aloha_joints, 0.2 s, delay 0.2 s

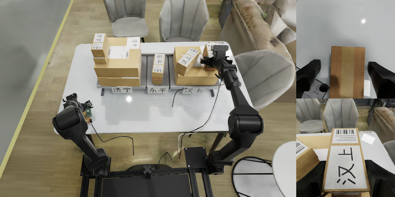R joints -2 95 -83 -1 22 2, 504 -312 279, 85 -5 -52, -5 -100 2, 60. L joints 30 103 -50 -9 19 10, 319 469 24, 33 18 -93, 47 -88 -1, 83. Camera -136 49 954, 50 0 -87, -1 -100 -1
[0.518, 1.801, -0.873, -0.164, 0.340, 0.171, 0.99, -0.043, 1.657, -1.447, -0.020, 0.388, 0.031, 0.72]

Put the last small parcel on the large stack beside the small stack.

[0.513, 1.816, -0.871, -0.184, 0.333, 0.190, 0.54, -0.043, 1.655, -1.428, -0.007, 0.378, 0.013, 0.58]
